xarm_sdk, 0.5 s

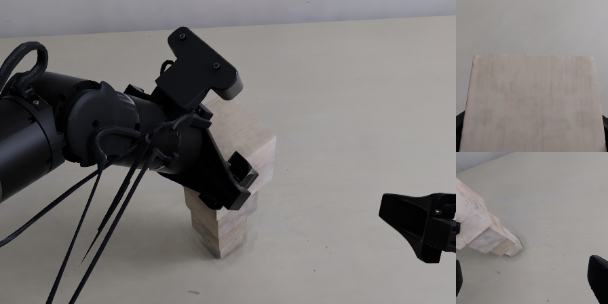R 238 -187 232, 67 48 -57, 20 -86 -48, 100. L 331 6 204, 39 -50 -77, -79 -62 0, 78. Camera -18 12 686, 59 -3 -81, -5 -100 0
right.set_servo_cartesian([237.6, -186.7, 231.8, -140.1, -42.2, -16.0])
right.set_gripper_position(850)
left.set_servo_cartesian([331.0, 5.9, 204.1, -179.8, -39.4, -52.2])
left.set_gripper_position(667)

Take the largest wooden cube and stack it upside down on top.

right.set_servo_cartesian([237.7, -186.9, 232.0, -140.2, -42.3, -15.9])
right.set_gripper_position(847)
left.set_servo_cartesian([329.7, 8.7, 206.5, -179.7, -39.6, -51.7])
left.set_gripper_position(848)
